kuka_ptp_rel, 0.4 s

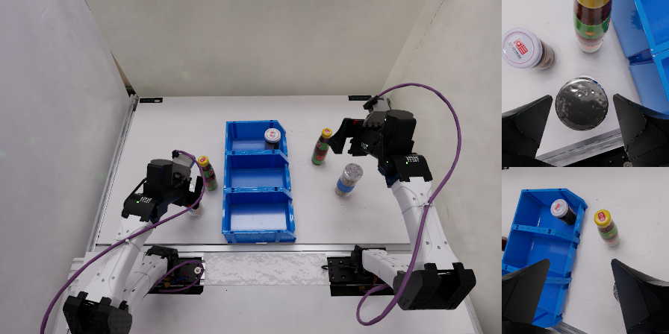R joints 1 62 65 -33 -20 10, 322 -236 278, 81 36 -46, 22 -92 -32, 84. L joints -12 46 40 -41 6 5, 221 244 141, 65 -24 -72, -34 -94 1, 84. Camera -167 20 950, 51 2 -86, 0 -100 -3

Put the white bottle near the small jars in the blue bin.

R: PTP_REL {A1 -1.03, A2 -2.03, A3 -7.84, A4 13.01, A5 -1.05, A6 -3.48}
R: GRIP(78.0)
L: PTP_REL {A1 -0.10, A2 0.72, A3 -0.46, A4 0.33, A5 0.03, A6 0.17}
L: GRIP(33.4)
